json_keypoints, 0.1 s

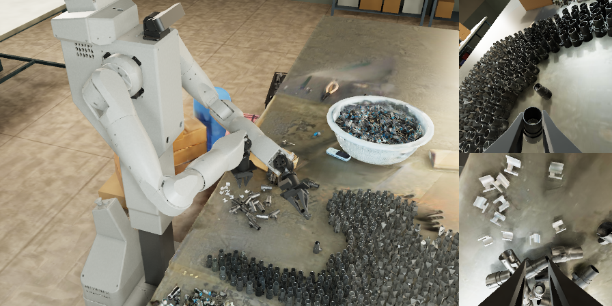R 399 60 68, 2 1 -100, 76 65 2, 24. L 680 -68 114, 58 -73 -37, -76 -31 -57, 19. Camera 899 -1446 1310, -29 77 -56, 94 35 0
{"right": {"points": [397.0, 59.8, 188.3, 382.5, 46.0, 68.0, 416.0, 74.9, 68.8]}, "left": {"points": [611.0, 20.1, 158.2, 665.2, -73.7, 102.9, 695.0, -61.4, 125.4]}}

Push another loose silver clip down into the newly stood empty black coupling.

{"right": {"points": [396.7, 61.2, 176.9, 381.5, 46.5, 56.7, 414.9, 74.9, 57.0]}, "left": {"points": [610.7, 19.9, 158.1, 666.3, -73.2, 103.8, 693.5, -62.0, 124.2]}}
